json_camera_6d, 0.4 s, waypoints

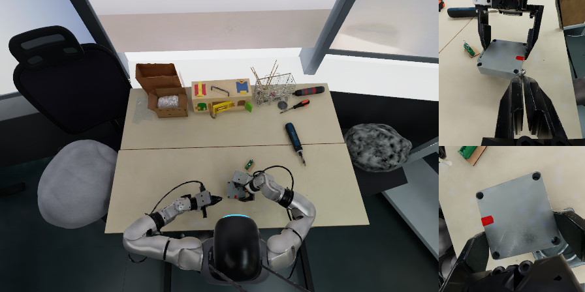R 88 193 964, -51 35 79, 3 -91 42, 75. L 0 220 914, 91 -6 42, 23 89 -38, 3. Camera 1040, -1 -41 -91
{"right": {"position": [0.088, 0.193, 0.964], "rotation": [-0.861, -0.235, -0.451, 0.030, -0.909, 0.416], "gripper": 0.075}, "left": {"position": [0.000, 0.220, 0.914], "rotation": [0.351, -0.442, -0.825, 0.234, 0.895, -0.380], "gripper": 0.003}}

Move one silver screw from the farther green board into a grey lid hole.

{"right": {"position": [0.088, 0.192, 0.964], "rotation": [-0.861, -0.233, -0.453, 0.028, -0.909, 0.415], "gripper": 0.034}, "left": {"position": [0.027, 0.218, 0.921], "rotation": [0.139, -0.462, -0.876, 0.374, 0.843, -0.386], "gripper": 0.000}}
